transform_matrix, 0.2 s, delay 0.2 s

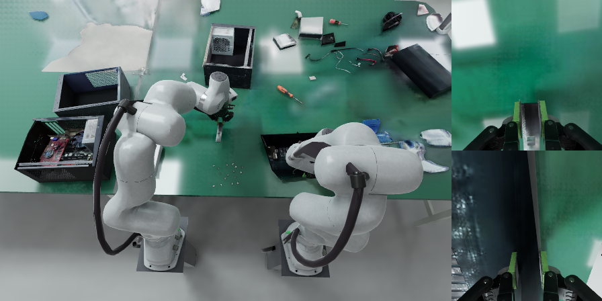R 303 -347 41, -2 2 -100, -99 -11 2, 30. L 572 76 60, 0 1 -100, -8 -100 -1, 25. Camera -197 12 1211, 46 2 -89, 3 -100 -1
right matrix: 0.105 -0.994 -0.020 0.303 -0.994 -0.106 0.019 -0.347 -0.021 0.018 -1.000 0.041; gripper: 0.030
left matrix: 0.997 -0.081 0.001 0.572 -0.081 -0.997 0.012 0.076 0.000 -0.012 -1.000 0.060; gripper: 0.025

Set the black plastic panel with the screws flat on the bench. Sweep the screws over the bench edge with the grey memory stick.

right matrix: 0.114 -0.993 -0.003 0.306 -0.993 -0.114 0.000 -0.345 -0.001 0.003 -1.000 0.063; gripper: 0.001
left matrix: 0.998 -0.070 0.004 0.565 -0.070 -0.998 -0.004 0.076 0.004 0.004 -1.000 0.116; gripper: 0.000
